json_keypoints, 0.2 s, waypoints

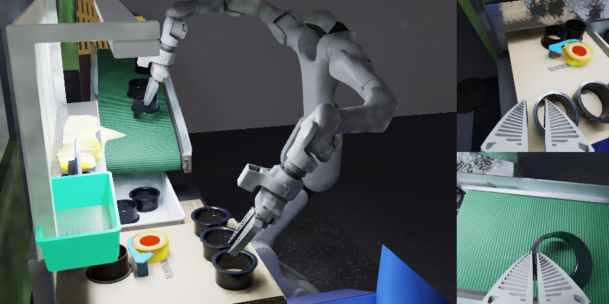R 540 -463 376, 34 -20 -92, -1 -98 21, 4. L 538 595 269, 51 -21 -83, -34 -94 3, 35. Camera 944 1695 945, -31 -89 -34, -94 33 0
{"right": {"points": [499.2, -438.8, 486.3, 539.8, -451.1, 373.4, 539.5, -474.9, 378.5]}, "left": {"points": [476.1, 620.0, 368.7, 528.6, 569.2, 269.7, 547.1, 620.8, 268.2]}}

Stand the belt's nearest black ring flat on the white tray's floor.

{"right": {"points": [499.6, -436.8, 488.9, 540.6, -450.5, 376.5, 540.3, -470.1, 380.6]}, "left": {"points": [475.7, 619.2, 369.7, 528.1, 566.9, 271.2, 546.9, 619.4, 269.1]}}
